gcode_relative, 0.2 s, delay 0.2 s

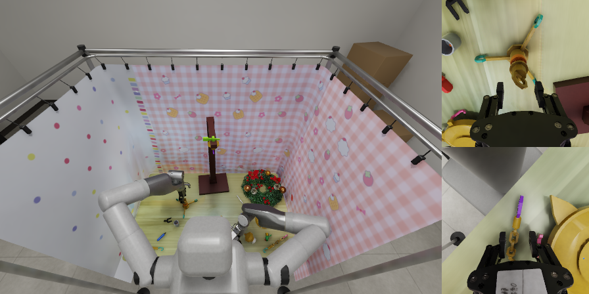R 170 -97 53, -30 29 -91, 70 71 0, 32. L 425 203 125, 0 0 -100, 100 -7 0, 43. Camera -113 -31 1173, 69 0 -72, 0 -100 1

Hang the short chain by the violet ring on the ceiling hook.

T1 G91 G1 X-3.7 Y4.3 Z-13.2 A0.0 B0.0 C0.0 S31.7
T2 G91 G1 X0.0 Y0.0 Z0.0 A0.0 B0.0 C0.0 S43.9
